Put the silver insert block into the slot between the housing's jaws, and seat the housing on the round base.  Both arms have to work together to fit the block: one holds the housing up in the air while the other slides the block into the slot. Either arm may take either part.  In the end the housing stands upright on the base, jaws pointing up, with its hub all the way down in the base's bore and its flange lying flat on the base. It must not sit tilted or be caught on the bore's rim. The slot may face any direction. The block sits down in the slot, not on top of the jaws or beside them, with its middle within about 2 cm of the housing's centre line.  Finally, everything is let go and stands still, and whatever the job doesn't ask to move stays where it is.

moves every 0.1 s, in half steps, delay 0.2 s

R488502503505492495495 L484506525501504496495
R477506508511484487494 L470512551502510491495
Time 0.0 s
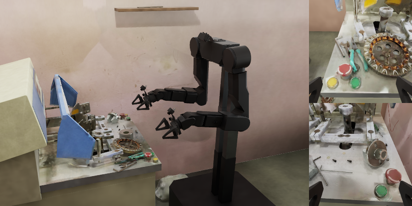C521 R463688726413536467463498593099e571684780 L502686621411534469466498594099e618685653

R463498516513484488500 L458512567502514493500
R456494522514486490494 L457514570502514491493
R463502518513484488494 L460520569503514489493
R464506520513484488500 L458516569504514491500
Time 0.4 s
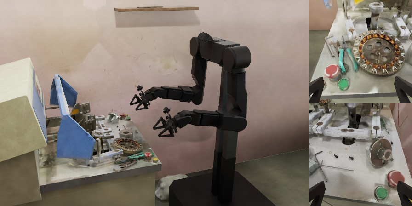C521 R460689726420546460454496589092e564683784 L497688629412538473471501596093e614686654

R463506522513484488494 L458516569504512491493
R462504521515484486494 L458516569504512491493
R464504520515486488500 L458516569504514491500e459498494
R463502516513484488493 L460518569501514489494e457498487
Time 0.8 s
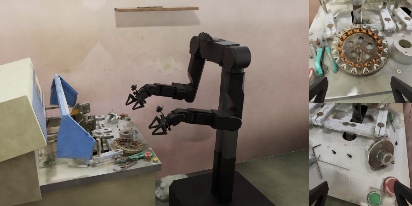C521 R454690728431556455443495582084e553680789 L489691641413545481479501598082e607686656

R467508517513482486493 L460518569501516489494
R464508522515486488500 L465520561501512489500
R463506524515486486494 L463520562501512489493
R465506518512484484494 L458518575503514489493e448494499
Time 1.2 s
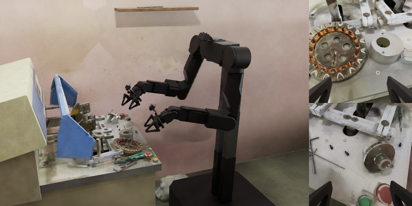C521 R448690729442566452433494574075e541674793 L482694653415551488488502599074e598686656

R463506522515486486500 L460516569501514489500e448490491
R465508524515486486494 L460516567501516489494
R466510521515486486494 L463520564503512489494
R466508521513488486500 L464518568504512491500
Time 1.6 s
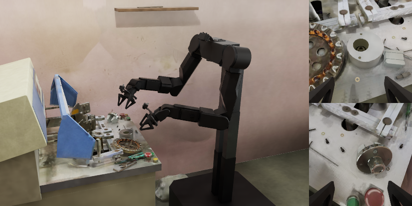C521 R442691730455575452424495565068e529668794 L474697665418557495496503600066e589684656

R477504521508492492500 L478512549502510493500e464490491
R481506522506494492494 L485512535502506493493e468488480
R487508520508492492494 L485510529497508495493
R480504520508494492500 L485514523498506494500
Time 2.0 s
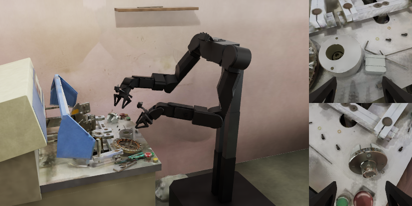C521 R437691731464581453418497557062e520662794 L468699676421561502502500600059e581683658

R482496517507496494500 L489514522500506494500
R486502518505498497500 L492512523500506494500e477490485
R490502517503498497500 L491504527501506496500e477490483
R493502519505498495500 L491502519498506499500
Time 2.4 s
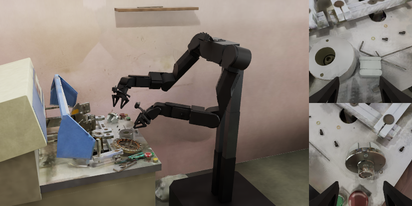C521 R435692732470584455415499553057e515658793 L465701679423564503505500600054e577681656

R490498517505498497500 L495508505
R488498516503498497500 L497514511501502496500
R492500517503498497500 L495508514e481490482
R493500519 L497502511e485490481
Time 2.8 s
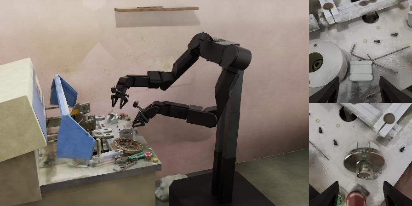C521 R434693732474585455414500551057e513657792 L464701682424565505507501600054e573680655

R496498516 L499498502496506499500
R498498515 L504508491
R497496513 L503506487
R497496513 L502504491
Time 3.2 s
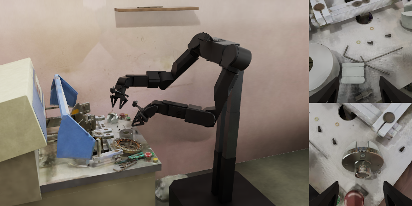C521 R433693732475586456414501550057e512656792 L463701685425565507509499600054e571678654

R497496513 L502504491
R497496513 L502504491
R497496513 L502504491
R497496511 L500502494
R497498505
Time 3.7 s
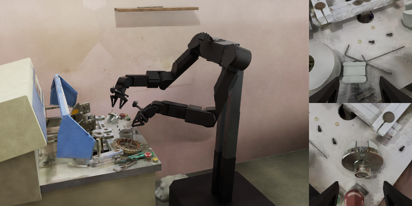C521 R433693733475586456414501550057e512656792 L463701685425566507509500600054e571678653

hold
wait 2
R499520496 L499520496
R497536490 L497536495
R500534492 L500536492
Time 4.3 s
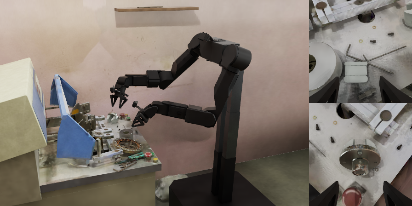C521 R432693734474586456414500550057e511655793 L463702684425566507509500600054e571678653

R502530485 L498530494
R497526480 L495524497e490492486
R502526477 L496520499e488492485
R505524472 L497518497
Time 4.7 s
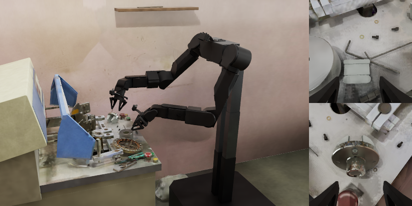C521 R431698735474587457414499551057e511655793 L462707684425566508509499600054e571678652

R504522470 L497518505
R502518470 L498518507
R502518470 L498516509
R503518472 L496512509
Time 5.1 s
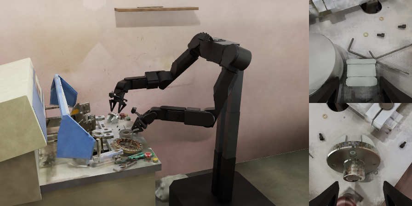C521 R430702734474587458414499552057e510655791 L461711682425566507509500600054e569677650

R503518472 L496514509e485492492
R503514474 L496512507e485490490
R506508476 L497504505
R506506476 L501504498
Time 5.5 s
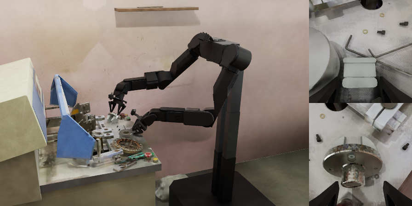C521 R429704733474587458414500552057e509654790 L460713683425566508509498600054e568677650

R506506478 L502504499
R506506478 L502504501
R506504478 L502502501
R506504478
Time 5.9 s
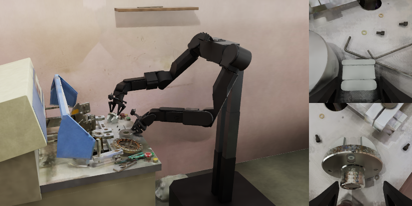C521 R429704733474587458414500552057e509654789 L460713683425566507509499600054e567676649

R506504478
R506504478
R506504478
R506502482
R502502491
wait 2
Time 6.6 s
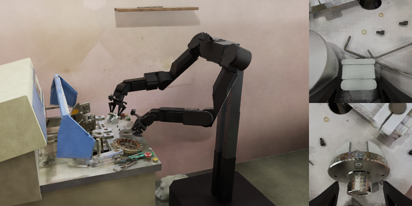C521 R430705730475587457414500551057e509655788 L460714683425566507509499600054e567676649

R501500496500500500460 L501502502500500500460
R502500491500500500460 L501502502500500500460
R502500491500500500460 L501500502500500500460
R502500491500500500471 L501500502500500500460
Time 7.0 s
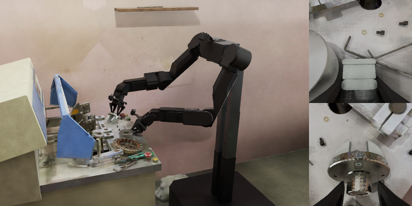C521 R430705730475587457414500551036e509655788 L460714683425566507509500600042e567676649

R502500491500500500471 L501500502500500500460
R502500493500498500471
R502500493
R500500494
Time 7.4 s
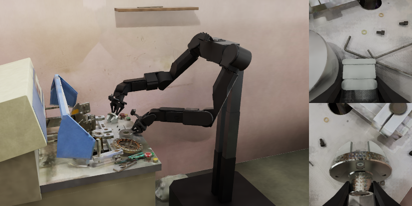C521 R430705730475587457414500551030e509655788 L460714683425566507509500600042e567676649

R502472493 L499484502
R503444495 L499470502
R500420492495498505490 L499460502
R490398486489498513490 L497450503
R487388476483492529490 L495444503500502506490e490490480
R494394469478484541490 L493442504500502506490e488488478
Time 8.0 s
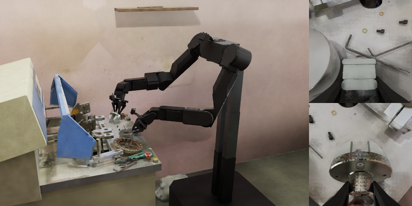C521 R434702730481590461413503550030e510656788 L461711683428569506508500600042e567676648

R506418478480482543490 L490438501500506506490
R508436490484484540490 L488432501502504508490
R508440492483484538490 L491432498502508508490
R507434486482484540490 L497434497502512508490
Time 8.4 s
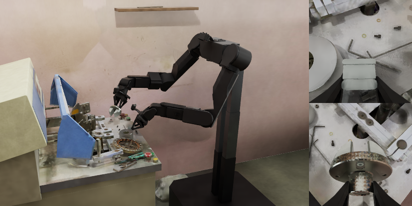C521 R436690722469579447409491540030e513658791 L462705683428569506509500600042e566675645

R506434484482484540490 L499434488500514508490
R510436483482484540490 L499434490502514508490
R510440483482484540490 L501436489502516508490
R514444482481482538490 L502436491503520510490
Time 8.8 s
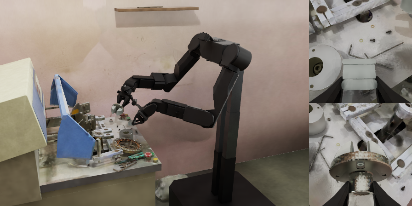C521 R440687717460565435408474530030e518660795 L464697682429569513518500598042e567673640

R513446480481482538490 L504440484500520508490
R515446479481484538490 L505444480500518508490
R516448481481484538490 L504444482502518508490
R517448479481482538490 L504446482502518508490
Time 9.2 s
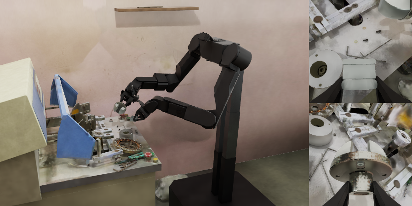C521 R443684712456548424413457523030e522662797 L467690681431568524532499595042e567671632

R517448479481482538490 L501448479500516508490
R517448479481482538490 L503450479502516508490
R519450478481482538490 L504452482502518508490
R519450478481482538490 L505452480500518508490
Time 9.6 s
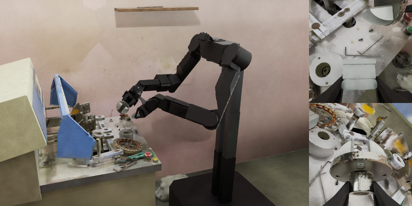C521 R448681707458529414421441518030e524663799 L470685679435568534545499589042e568667625

R519452478481482536490 L503452481502518506490
R517456479481482536490 L503452481502518506490
R515462479480484534490 L503454479500516508490
R515466477480484532490 L504458478502516506490
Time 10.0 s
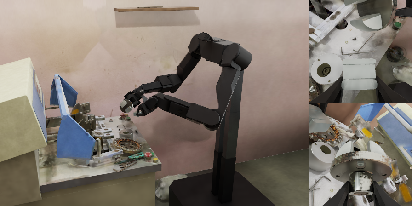C521 R453678702466511406435425515030e525663799 L473681677440567544558498582042e569663618

R519462470480482532490 L507458481502518506490
R521460463478482533490 L503456481500516508490
R517454464476482535490 L503460479502516506490
R511450464476484535490 L504462478501518504490
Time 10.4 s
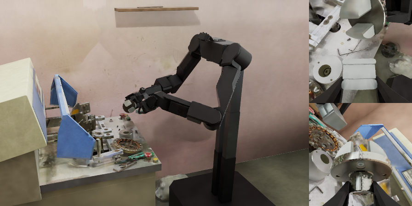C521 R457678698478496402450414514030e524664796 L476676675446566552569499573042e569659612

R500452475483492523490 L495472483501508504490
R500454477485492521490 L495478483501506504490
R506450482484488527490 L504480491501510502490
R504452476484490525490 L500476484501510502490
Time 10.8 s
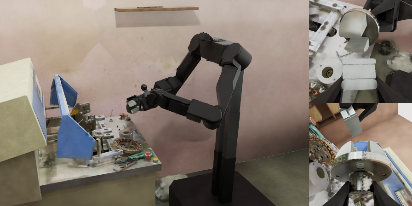C521 R461677694490485402463409518030e523666791 L479671673451565558576499564042e568654608

R499452480486494516490 L495478489501506504490
R497456482487494514490 L494482491501504504490
R500454485486494518490 L500484494501506502490
R501454481485494521490 L499480490501506502490
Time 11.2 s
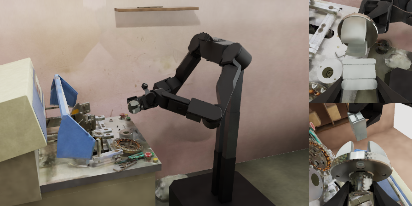C521 R464676691498480402471406520030e522666788 L480669671455565561580499560042e568652606

R504454478483492521490 L499478488501508504490
R501456479486492518490 L499482490501508502490
R494458485489496511490 L496488493
R492458492492500508490 L493488496
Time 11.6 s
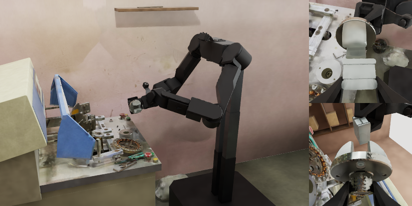C521 R466675689506475403479405523030e521667785 L481667670458564564583499555042e568650604

R492458494491502506490 L493488498
R494456493491500506490 L493488498
R497456495490500509490 L494488500
R497454495490500509490 L496488499
